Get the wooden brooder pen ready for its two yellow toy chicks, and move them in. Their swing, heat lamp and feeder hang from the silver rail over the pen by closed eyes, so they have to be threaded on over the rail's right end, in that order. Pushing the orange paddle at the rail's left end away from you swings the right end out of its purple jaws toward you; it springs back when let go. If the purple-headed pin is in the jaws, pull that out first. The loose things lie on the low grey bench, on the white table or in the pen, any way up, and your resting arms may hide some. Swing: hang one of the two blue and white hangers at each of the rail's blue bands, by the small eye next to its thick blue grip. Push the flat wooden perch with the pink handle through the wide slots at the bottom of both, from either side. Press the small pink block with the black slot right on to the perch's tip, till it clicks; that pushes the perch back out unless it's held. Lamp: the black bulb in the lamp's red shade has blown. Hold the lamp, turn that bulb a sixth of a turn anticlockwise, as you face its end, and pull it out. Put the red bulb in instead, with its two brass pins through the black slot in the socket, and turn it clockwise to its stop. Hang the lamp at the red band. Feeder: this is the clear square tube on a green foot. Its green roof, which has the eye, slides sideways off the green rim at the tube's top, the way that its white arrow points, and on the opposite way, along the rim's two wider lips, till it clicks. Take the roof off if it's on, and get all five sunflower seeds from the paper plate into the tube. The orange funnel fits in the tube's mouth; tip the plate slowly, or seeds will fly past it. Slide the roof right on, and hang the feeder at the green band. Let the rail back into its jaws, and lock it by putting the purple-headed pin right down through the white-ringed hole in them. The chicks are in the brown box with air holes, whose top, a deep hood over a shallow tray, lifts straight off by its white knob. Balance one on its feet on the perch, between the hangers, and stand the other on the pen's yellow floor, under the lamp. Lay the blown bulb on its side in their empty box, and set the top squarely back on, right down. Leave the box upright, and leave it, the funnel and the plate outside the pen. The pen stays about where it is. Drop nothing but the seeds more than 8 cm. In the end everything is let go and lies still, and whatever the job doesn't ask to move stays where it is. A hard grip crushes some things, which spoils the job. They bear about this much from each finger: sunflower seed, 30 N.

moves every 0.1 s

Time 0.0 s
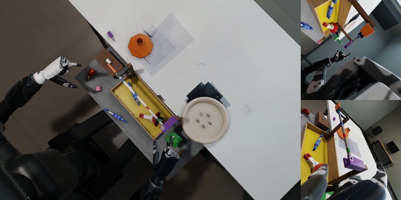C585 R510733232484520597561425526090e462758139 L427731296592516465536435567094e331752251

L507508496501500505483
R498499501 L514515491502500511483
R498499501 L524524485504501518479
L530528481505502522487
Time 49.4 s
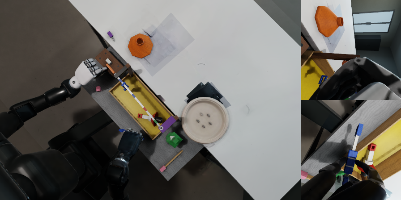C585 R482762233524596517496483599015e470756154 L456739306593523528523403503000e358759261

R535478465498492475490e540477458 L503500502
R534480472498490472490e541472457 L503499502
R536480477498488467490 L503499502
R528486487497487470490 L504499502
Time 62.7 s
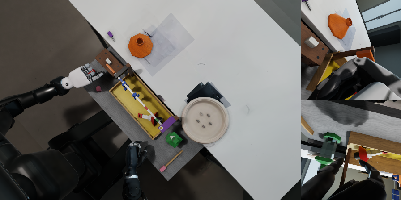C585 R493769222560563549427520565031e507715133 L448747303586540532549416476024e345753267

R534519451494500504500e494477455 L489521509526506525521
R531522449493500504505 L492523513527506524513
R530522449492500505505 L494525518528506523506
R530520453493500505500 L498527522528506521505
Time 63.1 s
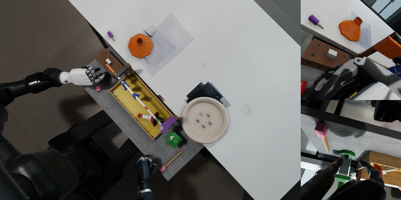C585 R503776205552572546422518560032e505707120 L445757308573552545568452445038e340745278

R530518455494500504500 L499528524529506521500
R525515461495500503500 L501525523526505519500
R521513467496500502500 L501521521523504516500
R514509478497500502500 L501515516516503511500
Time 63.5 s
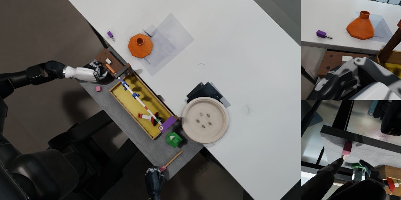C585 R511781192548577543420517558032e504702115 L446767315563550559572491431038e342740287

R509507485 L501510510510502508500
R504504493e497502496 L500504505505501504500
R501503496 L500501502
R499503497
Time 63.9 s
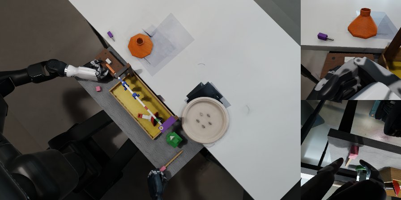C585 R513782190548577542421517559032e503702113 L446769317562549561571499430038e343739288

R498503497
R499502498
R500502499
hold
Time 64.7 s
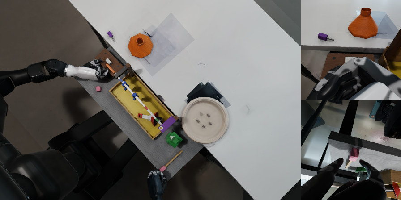C585 R513783189547578541421517558032e503702113 L446769317561549561571499430038e343738289

hold
hold
hold
hold
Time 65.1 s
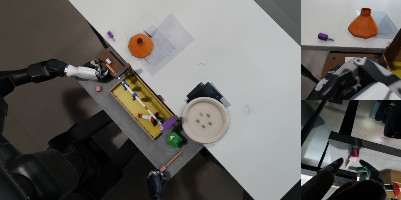C585 R513783189547578541421517558032e503702113 L446769317561549561571499430038e343738289

hold
hold
hold
hold
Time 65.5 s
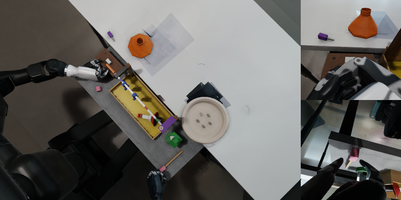C585 R513783189547578541421517558032e503702113 L446769317561549561571499430038e343738289

hold
hold
hold
L505503504
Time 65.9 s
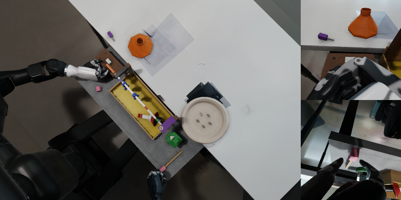C585 R513783189547578541421517558032e503702113 L446769318561550562571500430038e344738289

L511507507500501499500
L512506508
L512504506
L508502504
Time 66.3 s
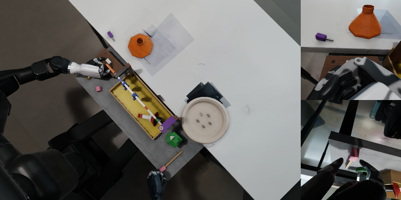C585 R513783189547578541421517558032e503702113 L449772321561550561571500429038e348739290

L507501502
L504500500500501499489
L503499499500501499489
L502498499
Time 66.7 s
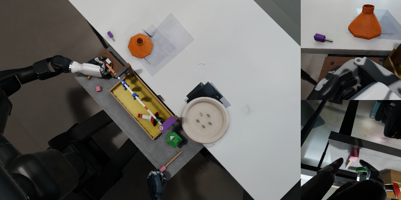C585 R513783189547578541421517558033e503702113 L450772322562550561570500429034e349740290

L502498499
L502499498
L501499498
L501499499500500499470
L501500499500500500470
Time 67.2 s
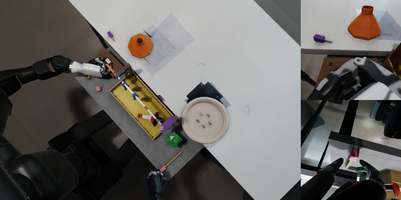C585 R513783189547578541421517558033e503702113 L450772322562549561570500429025e349740290

L501500499500500500480
L500500500500500500480
L500500500500500500480
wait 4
L499494501
L499487503500499500490
L499479503
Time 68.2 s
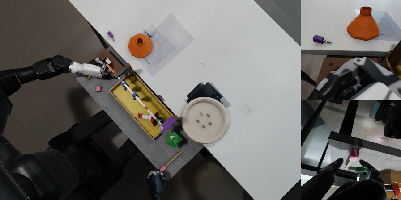C585 R513783189547578541421517558033e503702113 L450770321562550561570500429025e349739291

L498473504
L498471503
L498470503
L500475511501497500490
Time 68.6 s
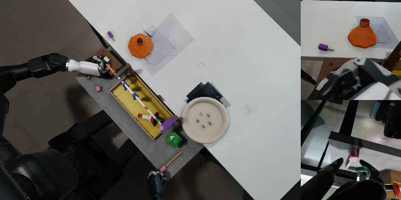C585 R513783189547578541421517558033e503702113 L450761322561550561571500430025e346735294

L500480520501495500490e500484514
L500485529500492500490e503484515
L501486535501491501490
L502486541500489500490
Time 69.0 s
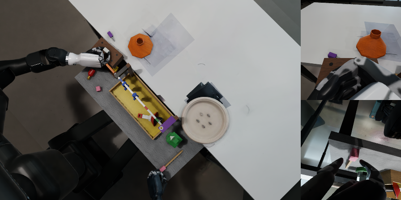C585 R513783189547578541421517558033e503702113 L451755332554551567578499437025e348731298

L503486543499487500490
L503486547500486500490
L503485548500486500490e517486516
L503489553500482500490e522487515
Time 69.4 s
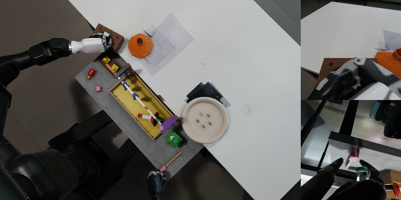C585 R513783189547578541421517558033e503702113 L451752350539552576589500454025e354728302

L504491558502480500490
L504494560502479499490
L507498556502478498490
L507499553502479498490
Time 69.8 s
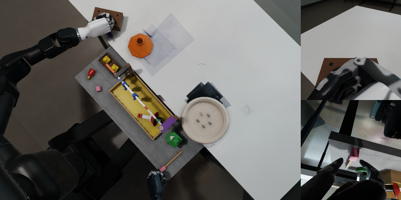C585 R513783189547578541421517558033e503702113 L451753373514551585598501483025e367727305

L507500549501480498490e547493505
L506503533501487499490
L507506519501493499490
L505511508
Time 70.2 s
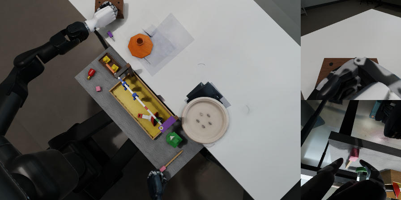C585 R513783189547578541421517558033e503702113 L452756385501550587600500499025e380726305

L503516502
L501509501500500500514
L500503501
L500499501501500500518
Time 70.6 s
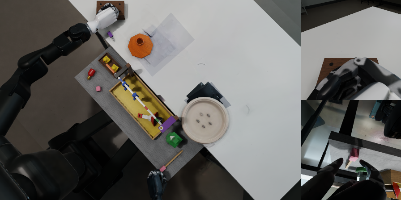C585 R513783189547578541421517558033e503702113 L453759385500550587600500500030e383727304

L500498500501500500513
L500499500500500500508
hold
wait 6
R502504503 L498496492
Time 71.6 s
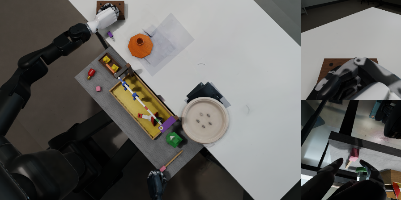C585 R513783189548578541421518558033e503702114 L453759385500549587600500500036e382728304

R503508507500499500500 L496491484
R504511509 L494488471501503500500
R504511510 L489490461501505501500
R503507508 L486493450502509502500
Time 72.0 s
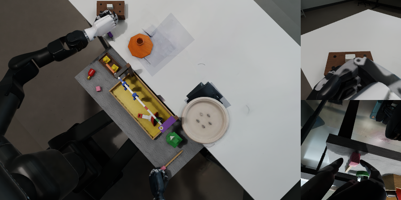C585 R515787191547578541421518558033e503705116 L453753372505547588600500495036e370729303

R501504506 L483494444503512502500
R501503504 L481495442503512503500
R501503503 L481496441503512503500
R500501503500499500492 L482495441503512502500
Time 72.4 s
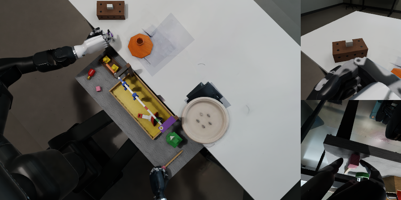C585 R515788192547578541420517558033e504707117 L447749349519544588598502478036e353730300

R500500503500499500492 L482495442503512502500e463488495
R501499502501500500488 L482495441503512503496e466486497
R500499501501500500490 L483492442503512502500
R500500501500500500486 L484492442503512502500
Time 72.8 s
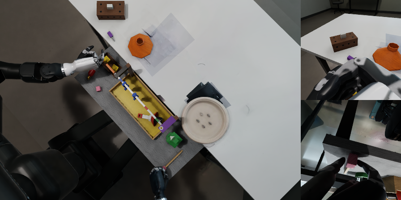C585 R515789192547578541420517558018e504707117 L442746326533540586592506462036e341726298

R500499502500500500490 L484493442503512502500
R500499501500500500488 L490495441502512501500
R500500501500500500489 L497496440501512500500
R501500500500500500489 L518501448500512499500
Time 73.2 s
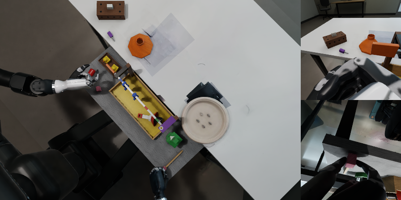C585 R515789192547578542420517558016e504707117 L439744304546537581585509448036e337726296

L537505457500511497500e534523501
L551506465500510494500e548527502
L556505470499509493500
L552503475499507493500
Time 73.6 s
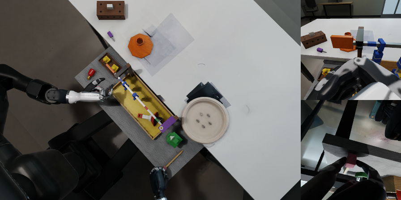C585 R515788192547578542420517558016e504707118 L457747291558534574578504438036e351735295

L547501477499507493500
L533500483499505495500e532507501
L522500489499503497500e523501504
L511498495
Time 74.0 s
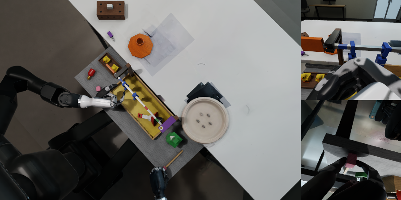C585 R515788192547578542420517557016e504707118 L468748285564532570574500433036e362739294

L505498500
L502499500
hold
hold
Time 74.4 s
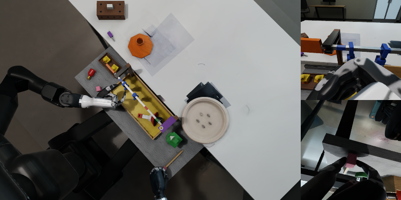C585 R515788192547578542420517557016e504707118 L469748285564531570574500433036e363739295

hold
hold
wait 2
R500491499 L505502507
R500482499500501499490 L511504513
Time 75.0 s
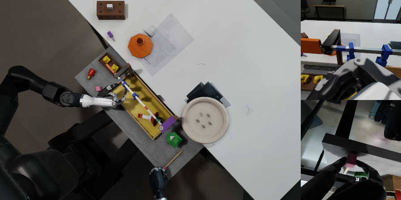C585 R514787192546578542420517557016e504706117 L470749286564531570574499433036e364739295

R500474498 L511504513
R501471496 L508501509
R498466492 L505501505500500499494
R496461490 L503500503500500499494
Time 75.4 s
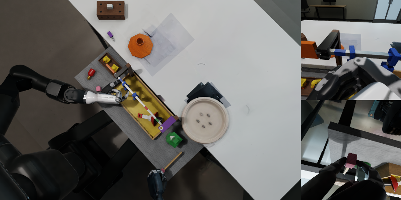C585 R512776191546578542420517557016e504697113 L472750289564531571574499433034e366739295

R494457487 L502500501500500499486
R494455486 L501499500500501500488
R496460486 L501500500500501500479
R498467488 L500499500501500500484
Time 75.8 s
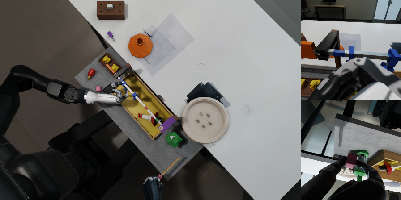C585 R508761188546578542420517557016e501686107 L473750289564531570574498433016e366739295

R499477491 L500500501500500500488
R500484494 L500500500500500500488
R501492497 L500500501500500500488
R502496499 L499500500e501497503
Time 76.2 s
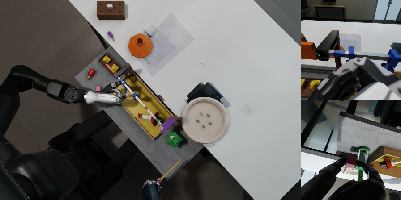C585 R508756186547578542420518557016e499681104 L473750289564531570574498433016e366739295

hold
hold
hold
hold
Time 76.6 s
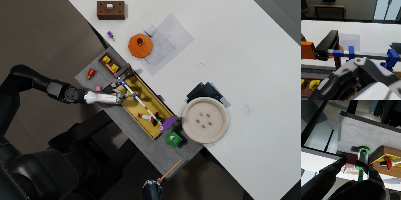C585 R508756186547578541420518558016e499680104 L473750289564531570574498433016e366739296

hold
hold
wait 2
L496500506
L491500511
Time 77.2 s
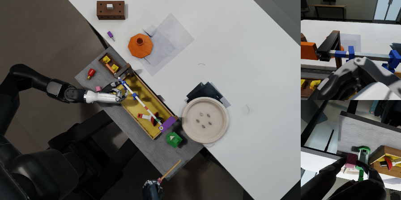C585 R508756186548578541420518558016e499680104 L472749290564531570574498433016e365738296

L489501513
L490500512
L494500508501499500514
L497500504501499500507
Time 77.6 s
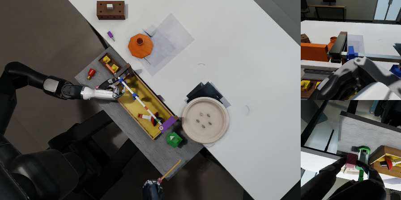C585 R508756186548578541420518558016e499680104 L470749294564531570574498433016e362736298

hold
hold
hold
hold
L500500500500500500519
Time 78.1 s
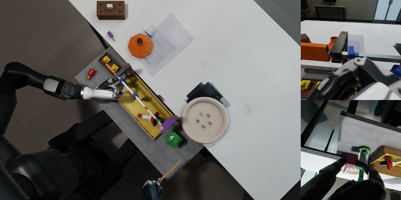C585 R508756186548578541420518558015e499680104 L470749294564531570574498433020e362736298

L500500500500500500519
L500500500500500500511
hold
hold
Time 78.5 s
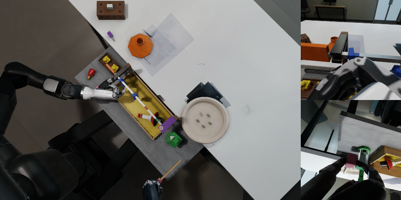C585 R508756186548578541420518558015e499680104 L470749294564531570574498433030e362736298

hold
hold
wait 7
R499500500500499501490e500500500
R498500501501500502490e500501500
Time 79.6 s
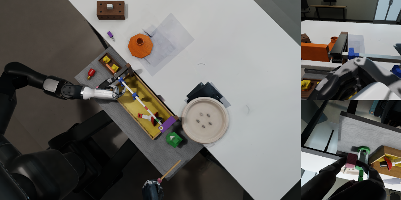C585 R508756186547578541420518558015e499680104 L469749294564531570574498433030e362736298

R495500503501501504490e501502501
R492501505502501506490e501503502
R490500507502501508490e502504502
R487499509503502510490e502506503
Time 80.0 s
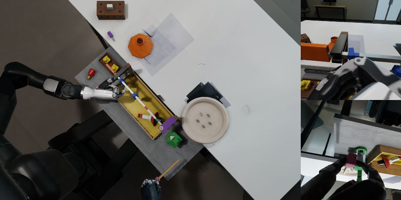C585 R505755187542581542421509561015e500681105 L469749294564531570574498433030e362736298

R484499510503502512490e502507503
R481499511504502514490e503508504
R478498513504502516490e503509504
R478496515504503517490e503510504
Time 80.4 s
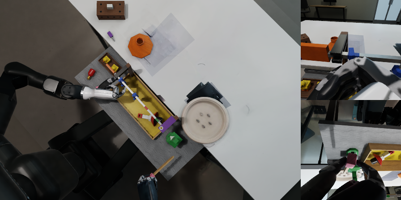C585 R499754192528586544424491565015e501684106 L469749294564531570574498433030e362736298

R476495516505503518490e503511505
R474493516505503520490e503512505
R474490517506504521490e503513505
R474488518506504522490e503513506
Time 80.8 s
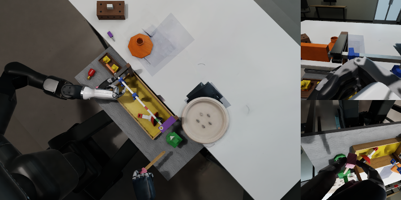C585 R491750198506587549435466568015e502687108 L469749294564531570574498433030e362736298

R474486519507504524490e503514507
R476482521507504525490e503515507
R477480521507504526490e503516507
R479478521508505527490e502516507
